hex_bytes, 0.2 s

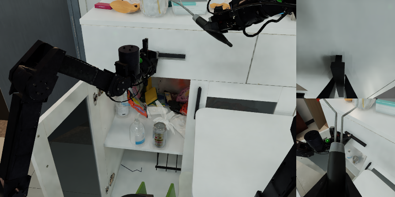R 157 223 644, -56 53 64, 79 12 60, 28. L 30 398 858, 48 1 88, 1 -100 1, 13. Camera 609, 0 56 83, 100 0 0

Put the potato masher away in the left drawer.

8027FA7FD8078027FAFFF800800800800800800FFF
